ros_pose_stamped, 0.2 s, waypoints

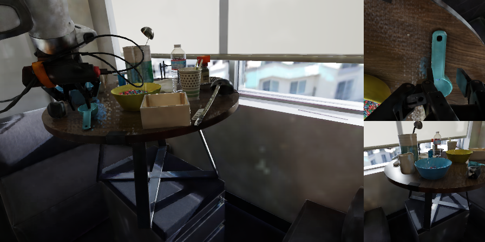R 369 -55 67, 27 34 -90, -78 63 0, 37. Camera 74 -625 235, 74 55 -38, 58 -82 -6
pose: {position: {x: 0.3687, y: -0.0555, z: 0.0667}, orientation: {x: -0.420, y: 0.879, z: 0.098, w: 0.202}}
gripper: {position: 0.0372}

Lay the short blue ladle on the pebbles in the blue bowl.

pose: {position: {x: 0.3715, y: -0.0537, z: 0.0569}, orientation: {x: -0.421, y: 0.879, z: 0.099, w: 0.200}}
gripper: {position: 0.0368}
